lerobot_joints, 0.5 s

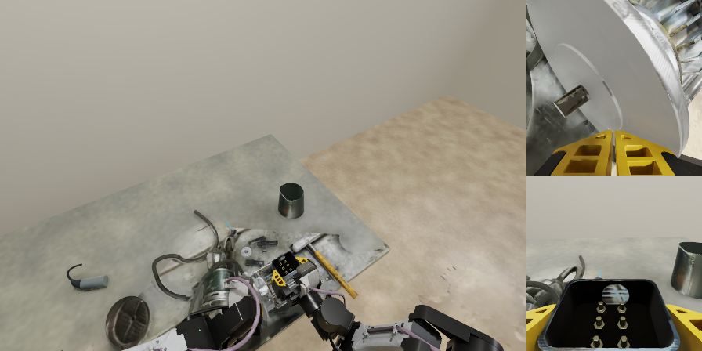R joints 57 98 25 72 24 0, 280 -2 165, 84 54 -2, 54 -84 0, 67. L joints -59 63 30 -16 -15 -57, 189 83 99, 56 -40 -73, -8 -90 43, 0. Camera -42 67 874, 69 1 -72, 4 -100 2
{"right_j1.pos": 56.9, "right_j2.pos": 98.2, "right_j3.pos": 25.0, "right_j4.pos": 71.8, "right_j5.pos": 24.4, "right_j6.pos": 0.1, "right_grip.pos": 72, "left_j1.pos": -59.2, "left_j2.pos": 63.3, "left_j3.pos": 29.8, "left_j4.pos": -15.8, "left_j5.pos": -15.4, "left_j6.pos": -56.9, "left_grip.pos": 0}

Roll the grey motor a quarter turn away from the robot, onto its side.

{"right_j1.pos": 57.5, "right_j2.pos": 94.6, "right_j3.pos": 24.2, "right_j4.pos": 74.2, "right_j5.pos": 24.2, "right_j6.pos": 0.1, "right_grip.pos": 28, "left_j1.pos": -60.9, "left_j2.pos": 63.7, "left_j3.pos": 33.8, "left_j4.pos": -17.6, "left_j5.pos": -15.3, "left_j6.pos": -58.1, "left_grip.pos": 0}
